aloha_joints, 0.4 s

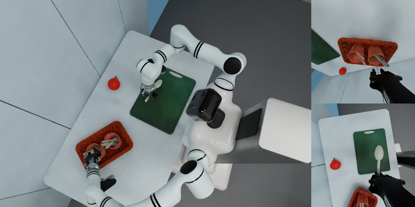R joints 79 89 -121 -84 -100 -103 -7, 308 -74 262, 0 0 -100, -98 20 0, 9. L joints -37 -59 147 57 29 36 66, 476 322 190, 50 -40 -77, 51 86 -11, 28. Camera 138 242 1312, 11 -26 -96, -92 -39 0
[-0.640, -1.029, 2.558, 0.992, 0.511, 0.625, 1.156, 0.45, 1.375, 1.562, -2.113, -1.471, -1.751, -1.791, -0.126, 0.14]

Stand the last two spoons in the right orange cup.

[-0.646, -0.849, 2.600, 1.286, 0.516, 0.501, 1.017, 0.46, 1.375, 1.562, -2.113, -1.471, -1.751, -1.791, -0.126, 0.00]
